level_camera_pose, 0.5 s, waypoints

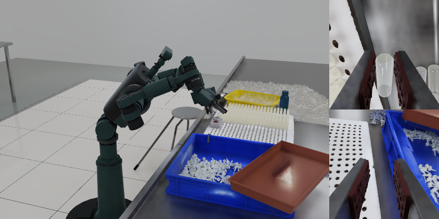R 298 626 1691, 72 49 -50, -48 -18 -86, 19. L 272 760 2040, 32 93 -19, -77 37 52, 14. Base. Camera 826, 0 34 94, 100 0 0
R574656673572549450452482414019 L568690760532593481423537552014 B500500500

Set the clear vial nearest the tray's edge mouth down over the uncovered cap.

L569687759539583460418551525010
